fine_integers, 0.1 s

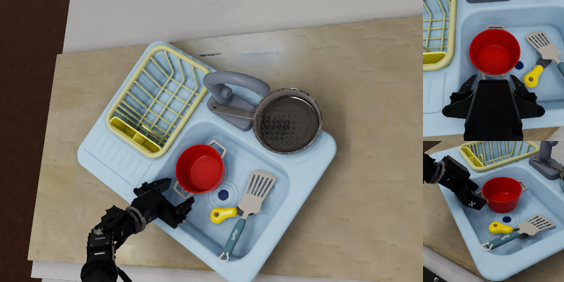R 239 58 69, 52 -35 -78, -57 -82 -1, 52. Camera 150 -249 799, 24 32 -92, 8 -95 -31
23949,5822,6859,26704,-8490,9382,5178

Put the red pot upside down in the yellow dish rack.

24143,5362,6165,26730,-8748,9315,4733
